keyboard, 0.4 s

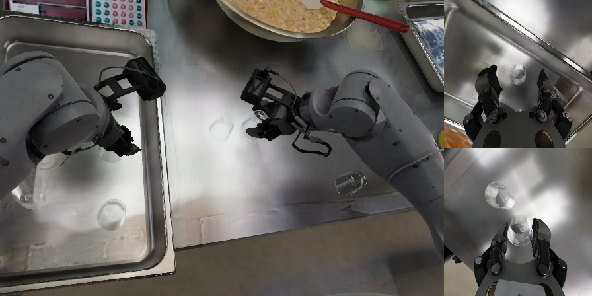R 255 656 370, -45 87 21, 43 0 90, 47. L -26 611 289, 30 90 32, 66 5 -75, 77. Camera 704, 24 88 41, 96 -26 0

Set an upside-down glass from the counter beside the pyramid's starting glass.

R> a9 f3 s1 q1 x6 L> a4 f3 s1
